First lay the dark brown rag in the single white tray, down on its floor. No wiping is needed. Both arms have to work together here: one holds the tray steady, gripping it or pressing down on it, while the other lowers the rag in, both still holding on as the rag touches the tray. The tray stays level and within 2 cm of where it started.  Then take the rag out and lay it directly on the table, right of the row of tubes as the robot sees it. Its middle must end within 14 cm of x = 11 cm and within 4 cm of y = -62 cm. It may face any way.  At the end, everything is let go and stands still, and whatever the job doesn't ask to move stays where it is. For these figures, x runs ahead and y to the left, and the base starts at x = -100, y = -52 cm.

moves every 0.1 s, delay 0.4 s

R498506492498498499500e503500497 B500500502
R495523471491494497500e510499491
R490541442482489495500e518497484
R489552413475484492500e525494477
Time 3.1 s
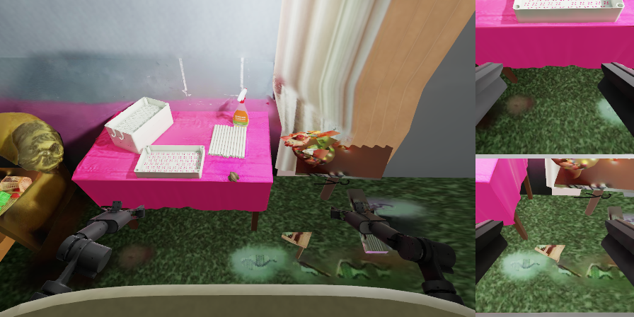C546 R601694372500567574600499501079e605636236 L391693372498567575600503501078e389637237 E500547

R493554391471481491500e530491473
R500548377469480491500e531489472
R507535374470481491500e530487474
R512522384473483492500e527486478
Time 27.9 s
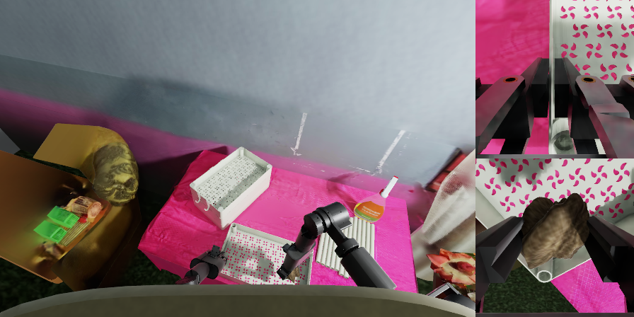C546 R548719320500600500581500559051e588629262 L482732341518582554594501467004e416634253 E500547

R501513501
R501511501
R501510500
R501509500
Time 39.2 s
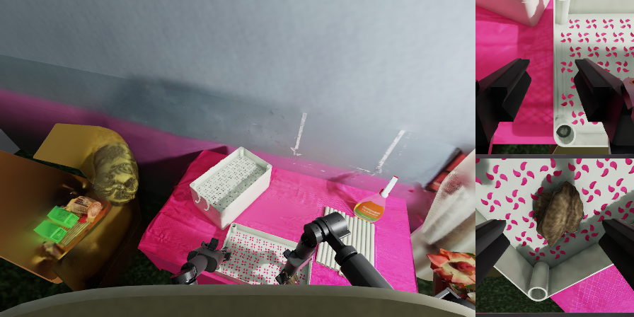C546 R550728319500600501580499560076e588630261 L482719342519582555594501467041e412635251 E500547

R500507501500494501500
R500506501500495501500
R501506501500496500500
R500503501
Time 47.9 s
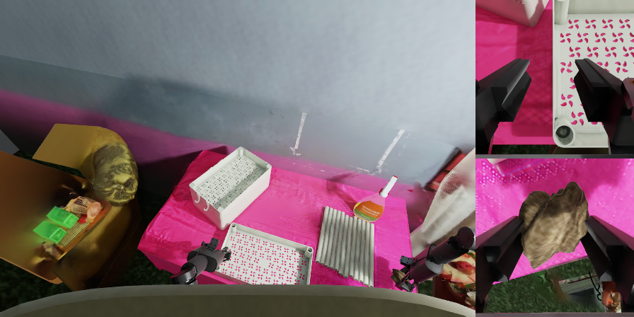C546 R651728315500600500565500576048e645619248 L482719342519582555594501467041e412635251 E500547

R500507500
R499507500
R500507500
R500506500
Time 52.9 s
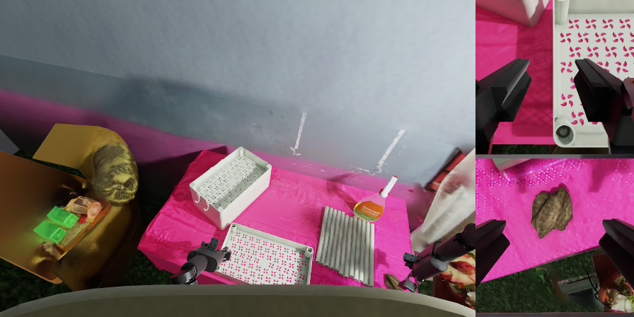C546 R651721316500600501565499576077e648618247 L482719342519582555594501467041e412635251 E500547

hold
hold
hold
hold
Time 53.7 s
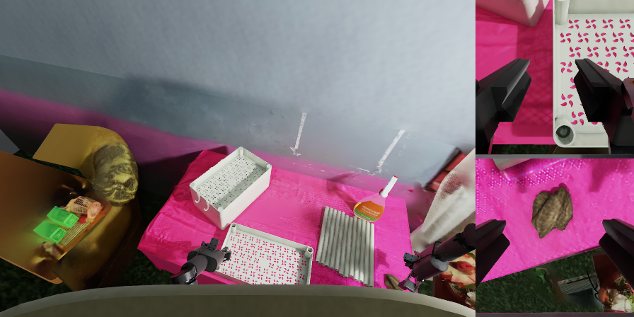C546 R651721315500600501565499576077e648618246 L482719342519582555594501467041e412635251 E500547

hold
hold
hold
hold
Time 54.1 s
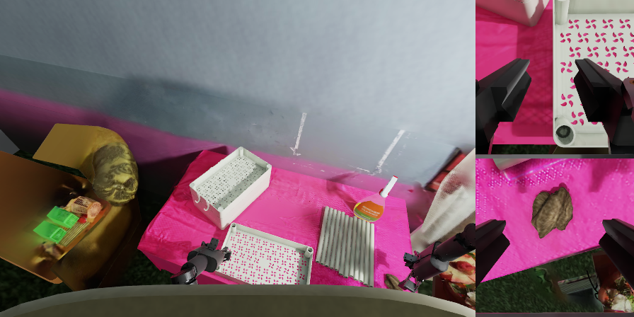C546 R651721315500600501565500576077e648618246 L482719342519582555594501467041e412635251 E500547

done
